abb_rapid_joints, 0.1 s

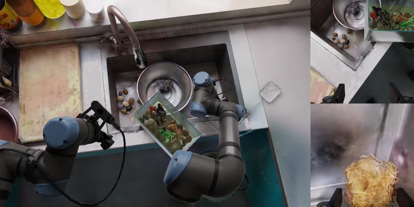R joints 87 -25 66 -120 -117 -24, 740 -336 -161, -16 -46 -88, 44 -83 35, 81. L joints -93 -81 -106 -72 85 28, 461 125 293, 19 -12 -97, -53 -85 0, 68. Camera 362 -83 1216, 24 5 -97, 21 -98 0
T_ROB_R: MoveAbsJ [87.0,-25.3,65.7,-120.0,-117.4,-24.3], vmax, fine, tool0;
T_ROB_R: g_MoveTo 80.7;
T_ROB_L: MoveAbsJ [-92.7,-80.8,-106.2,-72.5,85.4,28.1], vmax, fine, tool0;
T_ROB_L: g_MoveTo 68.4;

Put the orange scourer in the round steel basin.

T_ROB_R: MoveAbsJ [86.9,-24.9,65.7,-120.3,-117.5,-24.3], vmax, fine, tool0;
T_ROB_R: g_MoveTo 80.2;
T_ROB_L: g_MoveTo 68.1;
